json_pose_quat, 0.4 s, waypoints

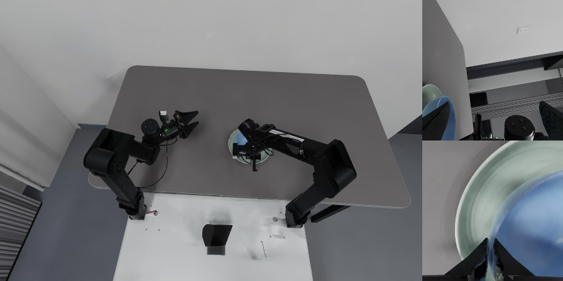R 256 -146 54, 20 -2 -98, 98 1 20, 4. L 335 97 193, 57 -82 6, -16 -4 99, 84. Camera -197 12 911, 52 2 -86, 6 -100 1
{"right": {"position": [0.256, -0.146, 0.054], "rotation": [0.078, 0.702, 0.705, 0.062], "gripper": 0.004}, "left": {"position": [0.335, 0.097, 0.193], "rotation": [0.677, 0.666, 0.155, 0.272], "gripper": 0.084}}

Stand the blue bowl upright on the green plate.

{"right": {"position": [0.258, -0.146, 0.052], "rotation": [0.080, 0.703, 0.704, 0.064], "gripper": 0.031}}
